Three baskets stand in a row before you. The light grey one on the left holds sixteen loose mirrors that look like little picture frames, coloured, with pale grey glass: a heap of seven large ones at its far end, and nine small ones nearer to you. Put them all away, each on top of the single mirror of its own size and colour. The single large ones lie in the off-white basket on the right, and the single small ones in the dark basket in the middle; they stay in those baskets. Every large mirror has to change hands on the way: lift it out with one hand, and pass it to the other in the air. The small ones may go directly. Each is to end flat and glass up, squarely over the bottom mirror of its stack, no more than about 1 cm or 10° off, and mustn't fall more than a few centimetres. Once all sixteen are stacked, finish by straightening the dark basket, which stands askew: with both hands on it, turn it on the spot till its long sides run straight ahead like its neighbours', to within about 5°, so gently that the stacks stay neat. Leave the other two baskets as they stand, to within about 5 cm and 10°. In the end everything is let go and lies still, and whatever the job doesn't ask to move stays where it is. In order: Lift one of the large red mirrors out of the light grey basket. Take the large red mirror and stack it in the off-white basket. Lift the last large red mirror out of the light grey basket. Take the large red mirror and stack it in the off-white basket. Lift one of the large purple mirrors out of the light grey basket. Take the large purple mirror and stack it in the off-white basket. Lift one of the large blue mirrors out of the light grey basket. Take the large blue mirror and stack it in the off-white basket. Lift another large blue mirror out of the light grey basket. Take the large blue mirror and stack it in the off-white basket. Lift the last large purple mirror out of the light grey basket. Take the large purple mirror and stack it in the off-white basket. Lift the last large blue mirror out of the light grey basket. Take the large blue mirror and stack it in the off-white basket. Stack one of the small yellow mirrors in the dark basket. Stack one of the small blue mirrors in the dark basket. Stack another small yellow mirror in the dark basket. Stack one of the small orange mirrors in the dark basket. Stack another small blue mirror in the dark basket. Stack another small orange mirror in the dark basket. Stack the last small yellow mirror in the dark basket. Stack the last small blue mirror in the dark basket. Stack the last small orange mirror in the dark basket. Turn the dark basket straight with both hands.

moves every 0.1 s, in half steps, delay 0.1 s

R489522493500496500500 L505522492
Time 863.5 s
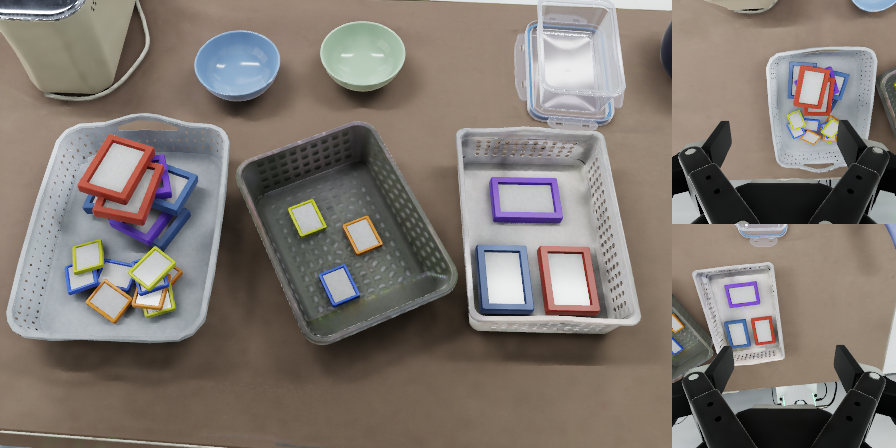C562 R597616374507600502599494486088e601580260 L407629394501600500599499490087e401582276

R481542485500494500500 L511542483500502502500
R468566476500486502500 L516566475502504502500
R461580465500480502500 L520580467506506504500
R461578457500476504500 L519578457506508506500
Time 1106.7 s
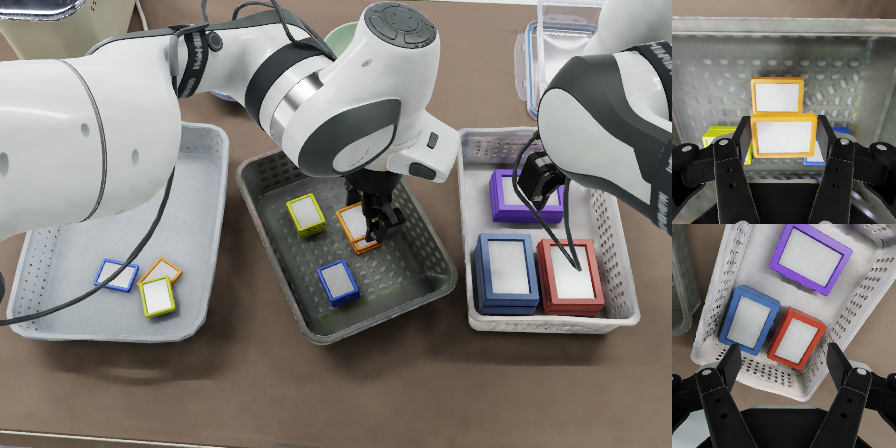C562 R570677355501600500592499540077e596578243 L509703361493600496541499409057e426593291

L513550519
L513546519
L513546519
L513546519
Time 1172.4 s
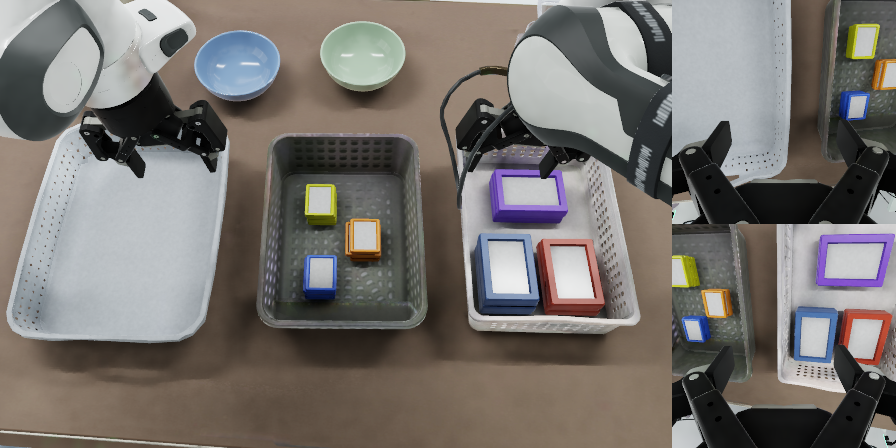C562 R551670358484599500599516498087e596578247 L453670360516599500599484498087e402579249

done
